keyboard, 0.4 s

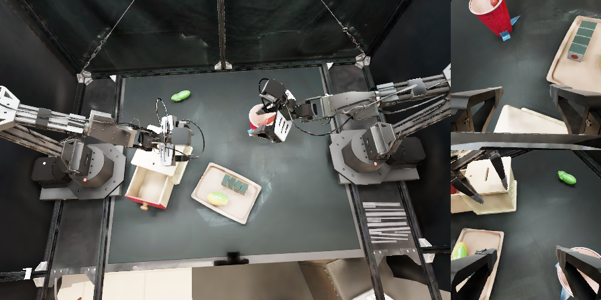R 77 706 365, -72 67 16, 32 12 94, 67. L -125 796 335, 67 72 20, 2 24 -97, 62. Camera 926, -2 93 37, 100 2 0

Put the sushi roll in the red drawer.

R> d16 r2 w9 i1 e3 l1 L> d11 f25 s3 i1 e2 j11 x1
